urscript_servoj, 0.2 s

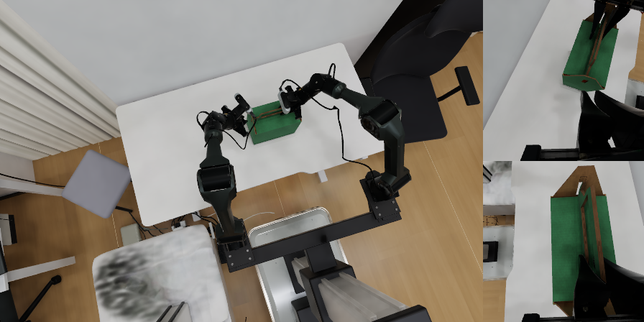R joints 19 129 -93 37 50 -92, 417 -46 183, 1 50 -86, 100 -2 0, 19. L joints -8 111 -71 -47 42 95, 407 133 233, 21 -54 -82, -94 -35 -1, 14. Camera 42 257 1255, 20 -6 -98, -29 -96 0
servoj([0.3348, 2.2472, -1.6181, 0.6419, 0.8807, -1.6014]) # right
rq_move(206) # right
servoj([-0.1422, 1.9413, -1.2408, -0.8274, 0.7280, 1.6572]) # left
rq_move(219) # left

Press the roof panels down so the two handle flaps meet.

servoj([0.3298, 2.2425, -1.6315, 0.6315, 0.9125, -1.5878]) # right
rq_move(204) # right
